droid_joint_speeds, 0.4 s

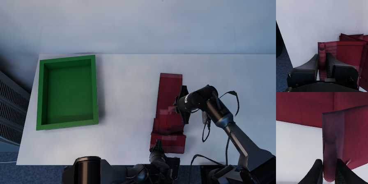R joints 27 84 -72 8 67 116, 269 -121 204, 15 23 -96, -99 2 -16, 11. L joints -86 107 -61 33 49 -9, 109 -41 64, 40 -4 -92, 90 -15 40, 12. Camera 7 42 1063, 36 -1 -93, -2 -100 0

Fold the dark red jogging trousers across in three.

[0.01, -0.02, 0.00, -0.01, 0.00, 0.02, 1.00, 0.00, 0.00, 0.00, 0.00, 0.00, 0.00, 1.00]
